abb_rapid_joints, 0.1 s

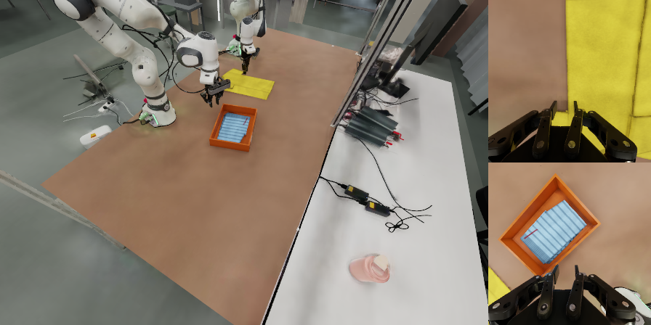R joints 43 -32 -28 -163 -18 133 56, 321 -413 171, 0 1 -100, -39 -92 -1, 39. L joints -24 6 -34 -157 12 159 -79, 204 197 37, 1 2 -100, 20 -98 -2, 40. Camera 873 -1142 877, -24 53 -81, 88 48 5
T_ROB_R: MoveAbsJ [43.3,-32.1,-27.9,-163.0,-18.2,132.8,56.1], vmax, fine, tool0;
T_ROB_R: g_MoveTo 39.4;
T_ROB_L: MoveAbsJ [-23.7,5.6,-34.0,-157.0,12.2,159.5,-79.3], vmax, fine, tool0;
T_ROB_L: g_MoveTo 40.0;

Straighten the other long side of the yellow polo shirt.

T_ROB_R: g_MoveTo 40.3;
T_ROB_L: MoveAbsJ [-24.5,10.8,-31.1,-154.7,18.6,161.2,-83.5], vmax, fine, tool0;
T_ROB_L: g_MoveTo 39.8;
